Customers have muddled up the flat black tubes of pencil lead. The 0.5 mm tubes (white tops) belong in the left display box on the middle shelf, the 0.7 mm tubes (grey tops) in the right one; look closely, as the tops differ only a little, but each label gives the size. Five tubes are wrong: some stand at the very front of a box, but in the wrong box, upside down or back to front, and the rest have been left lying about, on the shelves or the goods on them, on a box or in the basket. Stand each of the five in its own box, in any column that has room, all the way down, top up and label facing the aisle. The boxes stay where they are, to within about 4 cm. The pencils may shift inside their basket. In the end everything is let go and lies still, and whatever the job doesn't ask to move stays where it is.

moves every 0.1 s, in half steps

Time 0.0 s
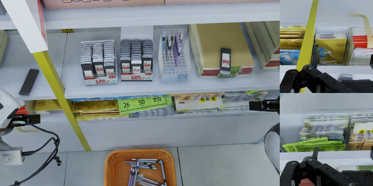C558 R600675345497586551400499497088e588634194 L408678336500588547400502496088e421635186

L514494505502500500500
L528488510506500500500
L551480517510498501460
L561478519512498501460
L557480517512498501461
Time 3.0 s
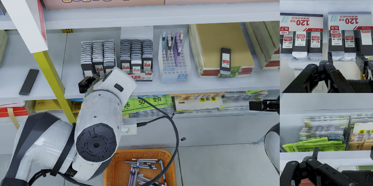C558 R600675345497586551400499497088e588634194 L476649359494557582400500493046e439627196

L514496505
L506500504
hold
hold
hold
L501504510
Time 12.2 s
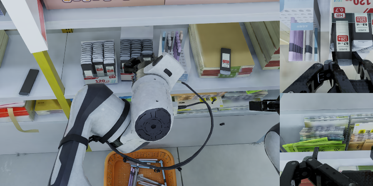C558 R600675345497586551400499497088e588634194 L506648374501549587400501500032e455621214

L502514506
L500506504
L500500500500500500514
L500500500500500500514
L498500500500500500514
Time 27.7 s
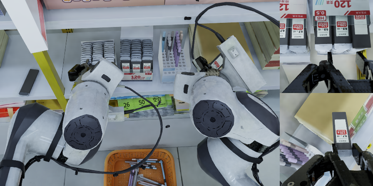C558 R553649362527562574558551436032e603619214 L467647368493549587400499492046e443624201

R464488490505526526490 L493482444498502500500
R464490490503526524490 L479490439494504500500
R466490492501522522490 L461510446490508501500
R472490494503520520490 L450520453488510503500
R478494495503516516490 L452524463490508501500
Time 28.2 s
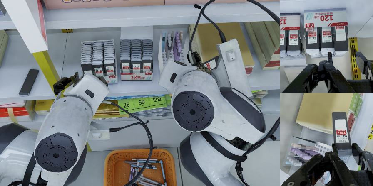C558 R545647360528565570532563429032e597617217 L459648355496555584400497497046e432631190

R476494495501516516490 L450522465490508501500
R476494495501516518490 L448524467488508501500
R476492495501516516490 L445522471488508501500
R476494493503516518490 L445522477490510501500
R474494493503518520490 L439522479490508501500
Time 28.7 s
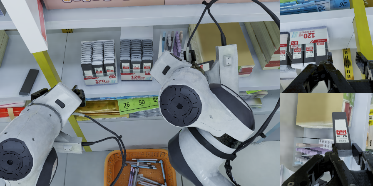C558 R540645358528568568511568428032e594616218 L445653348500562578400496504046e421637185

R476494495501516516490 L443520483492506500500
R476494497501516516490 L445518487492506500500
R472492496503518520490 L440520491492506502500
R476492495501514516490 L440518495494506500500
R476494493501514516490 L442514499496504500500
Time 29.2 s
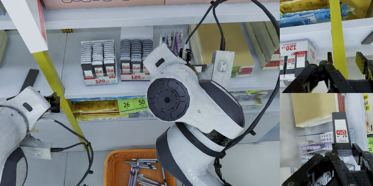C558 R533644357526570566489570429032e590615220 L430658346504567574400496509046e416639183

R476494497501518520490 L438516503494504500500
R476494497501516516490 L438516507494504500500
R474494495501516516490 L439512513496504498500
R474494495503516518490 L437512519496504498500
R476494495503514518490 L435512520
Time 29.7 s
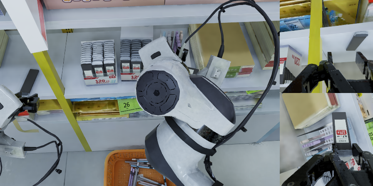C558 R527642356524573564467568435032e587614222 L413661348507570571401498511046e413637185

R478494497501516516490 L437510525498502498500
R476496497501516518490 L438510527498502498500
R474494497501516518490 L432510528498502496500
R470494496503518522490 L461506520
R466492496503522524490 L491500510
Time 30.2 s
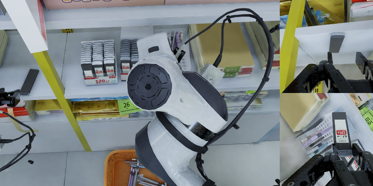C558 R521641355520575563445562443032e584613224 L400663353510571570401501513046e409632191

R460492498503524526490 L506500500
R462492498503524526490
R462492498502522528490
R464492496502522528490
R462492498503522526490
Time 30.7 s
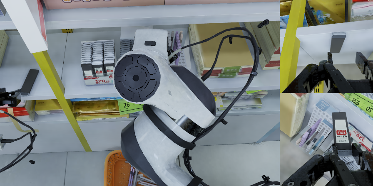C558 R511639355514578561421546460032e580612227 L401663353509571570401501513046e409632191

R462494500503522526490
R460494502502524528490
R462492502502524528490
R462494502503522526490
R462494502502522528490
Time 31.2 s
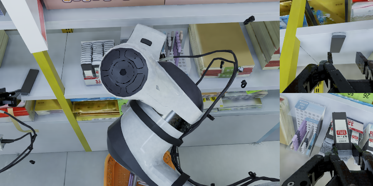C558 R501637355508579561405525480032e577612230 L401663353509571570401501513046e409632191

R464494502503520526490
R470496502501516520490
R476496503501514516490
R486498503499506510490
R488498501500504508490
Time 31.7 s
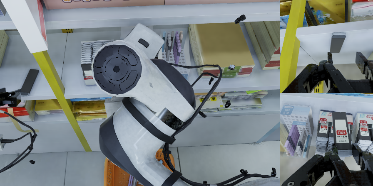C558 R495637356503579562401510492032e575612231 L401663353509571570401501513046e409632191

R486498501499508510490
R484496501501510512490
R482498501499508510490
R484498501499508510490
R488498501500506508490
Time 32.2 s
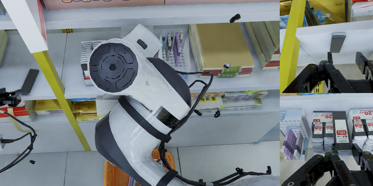C558 R492636356501579562400501500032e573612232 L401663353509571570401501513046e409632191

R494498500
hold
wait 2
R510500503504500500490 L502506508
R518500507508500500490 L501512514
R533500518512500501490 L502526528
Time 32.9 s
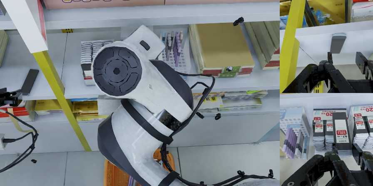C558 R494636358501576565400500501032e573612231 L401665354509571570401500512046e409630192

R537500522514500501490 L504534540
R528498532512500501490 L505540546500504500500
R512500533508500500490 L505540546
R502498536 L504534540
R500498538504500500490 L504530536
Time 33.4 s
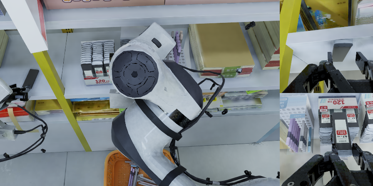C558 R499636365500572570400499501032e573613229 L402675364510571570401500514046e406623203

R496500530 L503522526
R497506522 L501516520502502498500
R497512514 L499510514
R499516512 L501508512
R500522508 L502506508500502500460
